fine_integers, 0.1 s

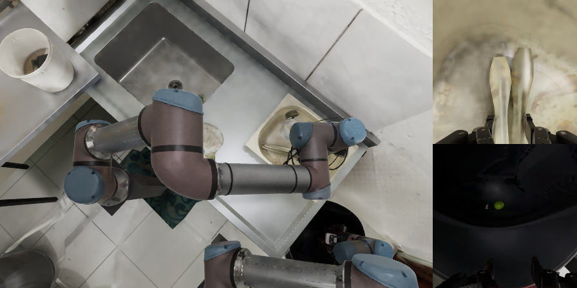R 438 -549 644, -17 24 -96, -98 -4 17, 49. L 583 -187 907, -16 6 -98, -89 -44 12, 40. Camera 264 -24 1893, 13 12 -98, 66 -75 0
43793,-54911,64394,-21855,21380,4551,4906,58326,-18734,90707,26249,-16351,-2665,4024

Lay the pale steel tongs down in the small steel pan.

43789,-54891,64399,-21856,21387,4551,4887,58325,-18734,90703,26248,-16349,-2668,7175
